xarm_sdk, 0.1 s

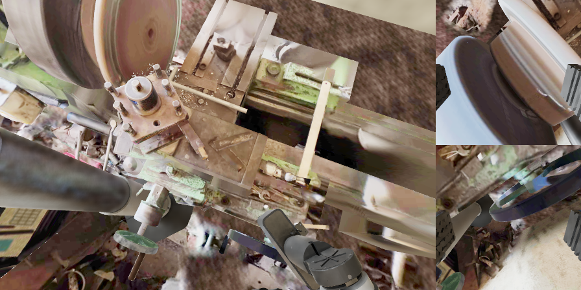R 488 -399 187, 1 2 -100, 18 -98 -2, 80. L 472 399 487, 2 1 -100, 2 -100 -1, 80. Camera 381 -296 771, 13 28 -95, 90 -43 0
right.set_servo_cartesian([488.2, -399.1, 187.0, -179.1, -1.0, 10.1])
right.set_gripper_position(850)
left.set_servo_cartesian([472.2, 398.6, 487.3, -179.2, -1.4, 0.9])
left.set_gripper_position(850)

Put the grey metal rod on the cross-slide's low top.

right.set_servo_cartesian([501.1, -342.6, 208.1, -180.2, -2.7, 27.7])
left.set_servo_cartesian([471.2, 401.6, 487.3, -179.2, -1.4, 0.9])
